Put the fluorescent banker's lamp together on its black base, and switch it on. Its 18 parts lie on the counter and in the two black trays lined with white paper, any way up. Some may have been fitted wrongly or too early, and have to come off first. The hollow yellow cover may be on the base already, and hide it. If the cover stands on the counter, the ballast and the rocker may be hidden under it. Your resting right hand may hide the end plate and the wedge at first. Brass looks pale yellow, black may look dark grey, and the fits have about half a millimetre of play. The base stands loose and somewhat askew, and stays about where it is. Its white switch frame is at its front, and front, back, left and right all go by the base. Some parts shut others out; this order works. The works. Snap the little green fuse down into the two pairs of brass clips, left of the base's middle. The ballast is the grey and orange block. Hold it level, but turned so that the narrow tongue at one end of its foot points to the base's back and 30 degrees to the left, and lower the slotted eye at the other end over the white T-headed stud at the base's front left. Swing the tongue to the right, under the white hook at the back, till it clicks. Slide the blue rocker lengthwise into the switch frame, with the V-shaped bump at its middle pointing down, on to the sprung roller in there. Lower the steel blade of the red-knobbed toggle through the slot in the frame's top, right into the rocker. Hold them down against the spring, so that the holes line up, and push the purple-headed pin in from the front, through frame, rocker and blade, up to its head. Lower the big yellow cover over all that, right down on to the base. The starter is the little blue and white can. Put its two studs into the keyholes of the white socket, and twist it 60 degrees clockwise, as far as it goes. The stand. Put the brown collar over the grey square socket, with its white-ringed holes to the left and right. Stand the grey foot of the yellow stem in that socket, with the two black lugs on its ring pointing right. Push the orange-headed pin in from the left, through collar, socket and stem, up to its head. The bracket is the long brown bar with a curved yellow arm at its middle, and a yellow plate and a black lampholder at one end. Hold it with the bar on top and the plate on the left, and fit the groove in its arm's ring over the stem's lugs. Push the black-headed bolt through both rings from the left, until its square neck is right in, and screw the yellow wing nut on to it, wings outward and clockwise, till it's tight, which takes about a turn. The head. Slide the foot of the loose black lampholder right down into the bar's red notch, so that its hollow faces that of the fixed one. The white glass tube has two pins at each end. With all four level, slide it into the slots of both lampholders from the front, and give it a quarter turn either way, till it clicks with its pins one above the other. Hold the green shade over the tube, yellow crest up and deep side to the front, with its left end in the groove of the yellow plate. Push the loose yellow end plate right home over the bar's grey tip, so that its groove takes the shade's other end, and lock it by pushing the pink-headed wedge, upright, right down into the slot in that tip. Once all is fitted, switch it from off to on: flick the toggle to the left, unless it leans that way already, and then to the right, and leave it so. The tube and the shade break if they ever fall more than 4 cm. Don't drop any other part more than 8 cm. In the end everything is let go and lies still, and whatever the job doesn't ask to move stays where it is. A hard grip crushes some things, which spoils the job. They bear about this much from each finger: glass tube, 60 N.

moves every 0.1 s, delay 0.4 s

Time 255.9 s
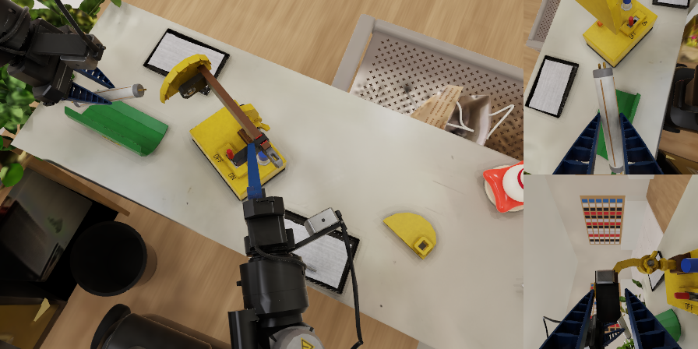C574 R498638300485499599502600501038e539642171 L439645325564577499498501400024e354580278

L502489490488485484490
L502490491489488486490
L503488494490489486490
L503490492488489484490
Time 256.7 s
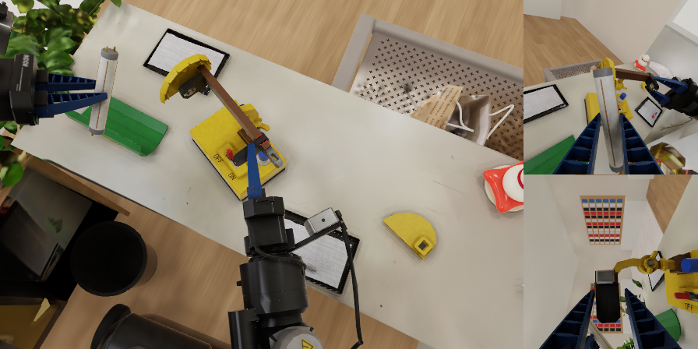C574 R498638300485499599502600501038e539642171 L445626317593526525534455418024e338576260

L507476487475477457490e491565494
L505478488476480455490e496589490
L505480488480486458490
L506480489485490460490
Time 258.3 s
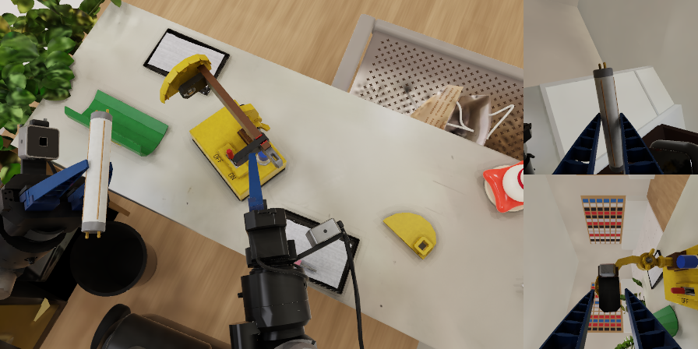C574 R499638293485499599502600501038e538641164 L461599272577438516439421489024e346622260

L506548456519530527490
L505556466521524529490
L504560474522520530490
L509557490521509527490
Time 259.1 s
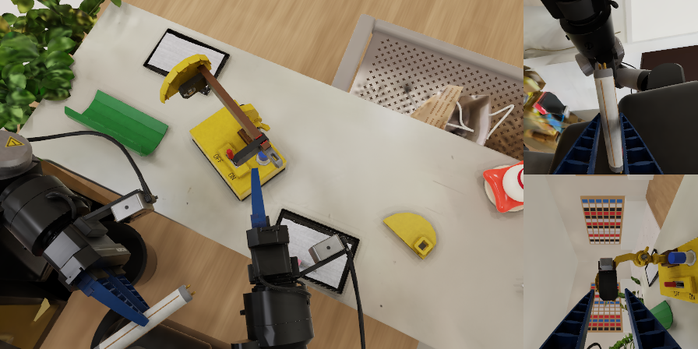C574 R500638290485499599502600501038e537639159 L469637238576516437504402479023e358595283

L519528552513463509490
L508523557510460507490
L500520558508458505490
L491515558508457501490e514550502
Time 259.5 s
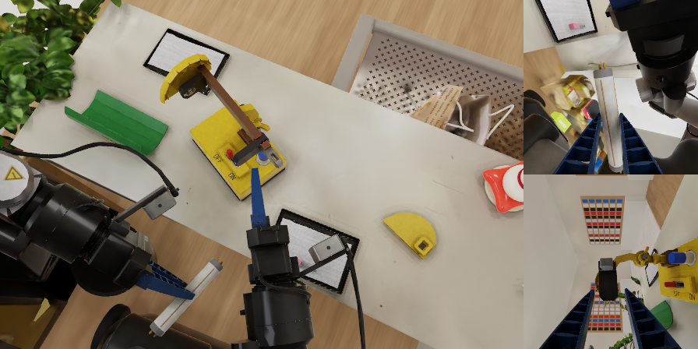C574 R500638290485499599502600501038e537639159 L479654252583548472538414465023e366589288

L486511556509457498490e518566498
L479506554510457495490
L475502551511458492490
L481496538510468486490
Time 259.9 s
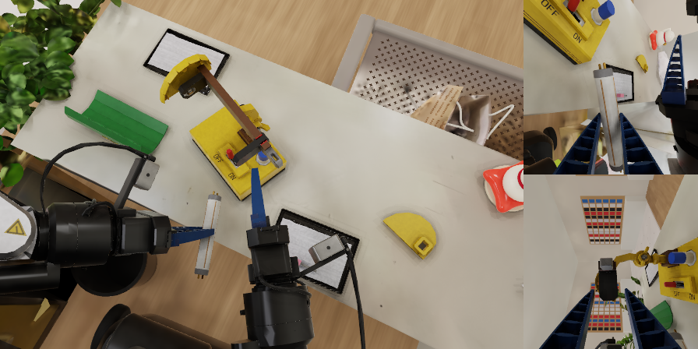C574 R500638290485499599502600501038e537639159 L480662278579554530560422483023e375597290

L489490529511477482490e502548476
L499481518511490475490e486537475
L505475510512499468490
L509470506514504464490
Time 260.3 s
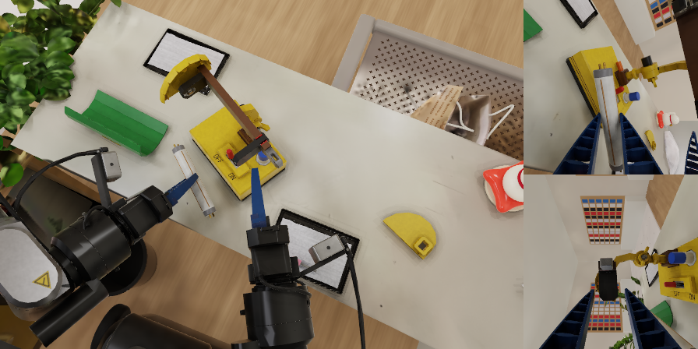C574 R500638290485499599502600501038e537639159 L471662299554536576553415503023e381619286

L511468504516506462490
L512469503515506464490e511525481
L511472503514505468490e518527480
L507480504510503477490
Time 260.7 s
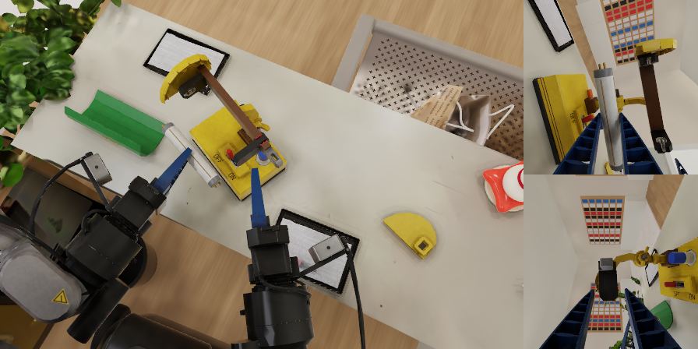C574 R500638290485499599502600501038e537639159 L473651305556496583510401488023e380632278

L505486503507501485490
L503493501503501493490
L502496500e501504496
L500498501e498503497
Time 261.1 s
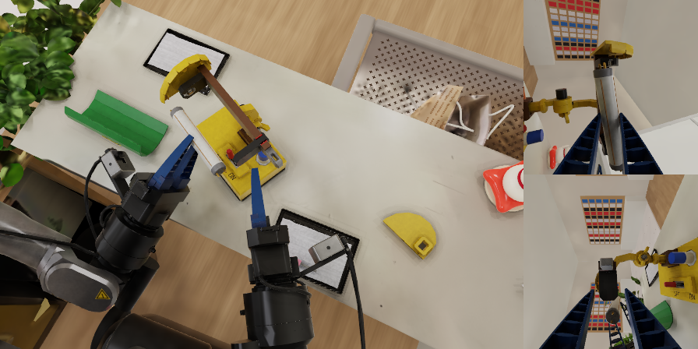C574 R500638290485499599502600501038e537639159 L477639306551455573464411471023e385640273

L498499501
L500499501
hold
hold
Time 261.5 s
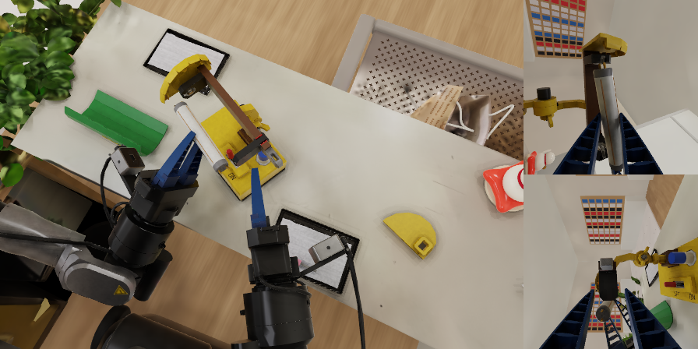C574 R500638290485499599502600501038e537639159 L478638306549450572459414469023e388642271

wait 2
L500500501506497501490
L499501502511495502490
L501501503510495502490
L503500504507496502490e506507492
L503499502504498501490e502506493
hold
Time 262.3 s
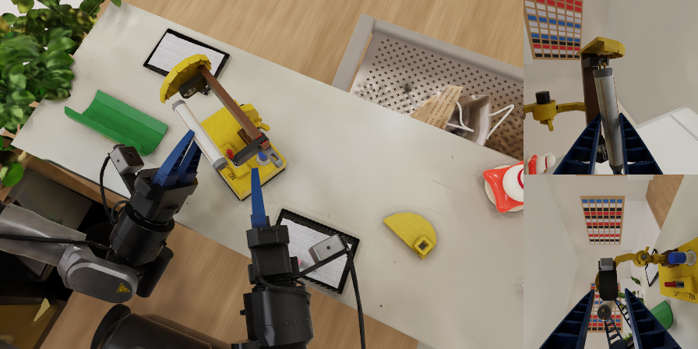C574 R500638290485499599502600501038e537639159 L477638306547446570461416461023e389643270

hold
hold
hold
L502500501
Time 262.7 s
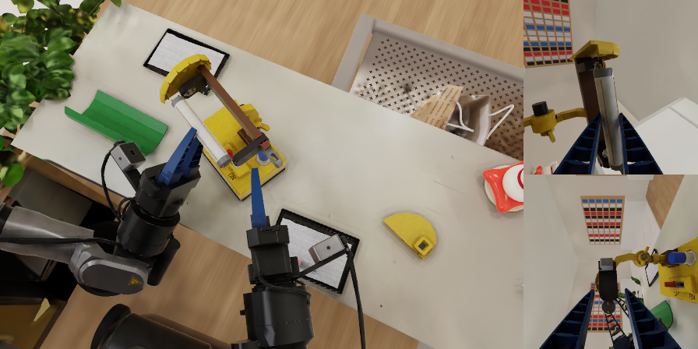C574 R500638290485499599502600501038e537639159 L478637308546442567464419454023e390644269

L504500502
L505500503
L505499504
L505499504
L505499503e502503496
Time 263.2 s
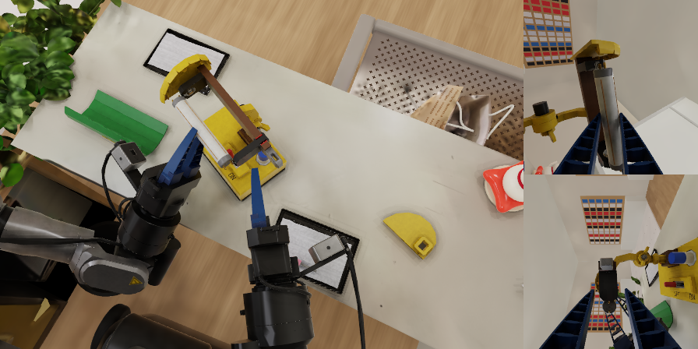C574 R500638290485499599502600501038e537639159 L479638308546442567464418454023e391645268

L503499502e500504496
hold
hold
hold
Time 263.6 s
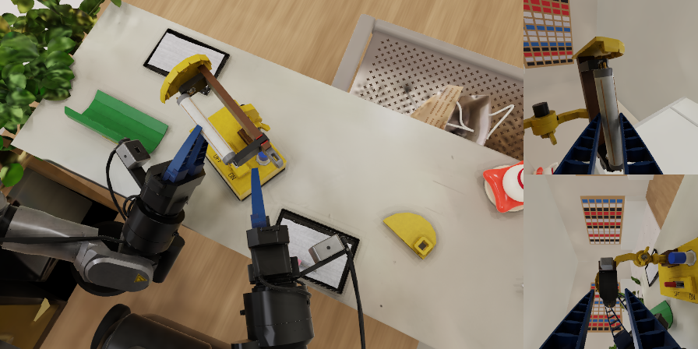C574 R500638290485499599502600501038e537639159 L481637309546442567464419454023e392645268

hold
L504500503
L509500506
L510499506
L508500505
L505502503
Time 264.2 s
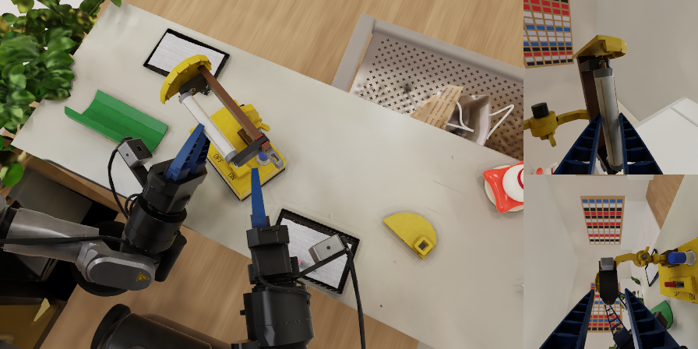C574 R500638290485499599502600501038e537639159 L481638310546442567464418454023e393645268

L504503502
L503503502
L502503501
L502503501
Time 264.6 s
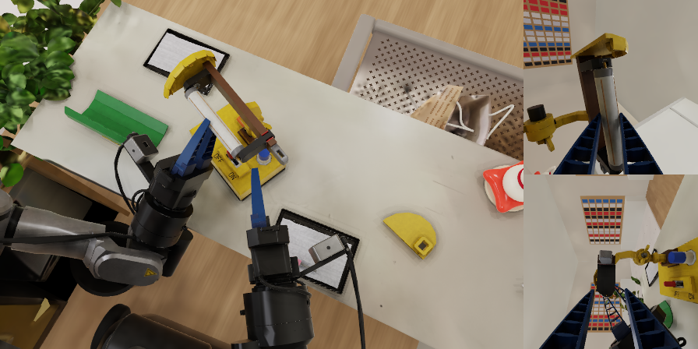C574 R500638290485499599502600501038e537639159 L483637311545441567463419453023e395645268

L502503501
L502503501
L502503501
L502503501
L502503501
L502503501
L502503501
L501503501
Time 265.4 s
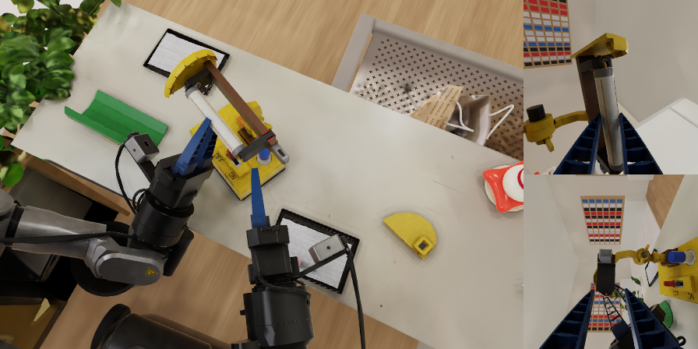C574 R500638290485499599502600501038e537639159 L484636311545441567463419454023e395645268

L501502501
L501502501
L499501500
L498500498500500500490
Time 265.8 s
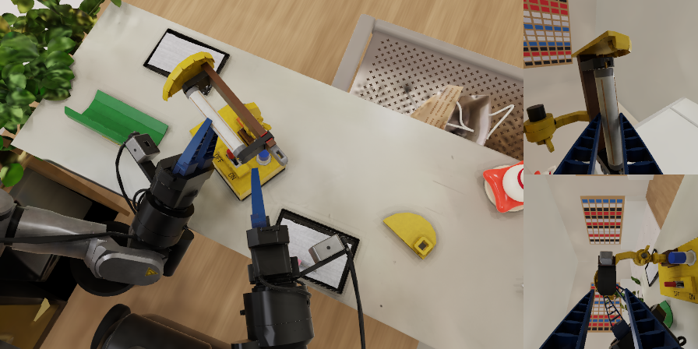C574 R500638290485499599502600501038e537639159 L484637311545441567463419454023e395645268

L498500498
L498500499
L499499499
hold
hold
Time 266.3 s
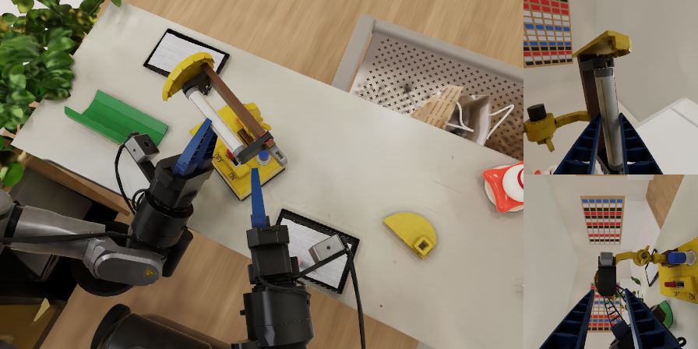C574 R500638290485499599502600501038e537639159 L484637311546442567464419454023e394645268

hold
L499499500499500501490
L500499500497501503490
L500500501498501502490
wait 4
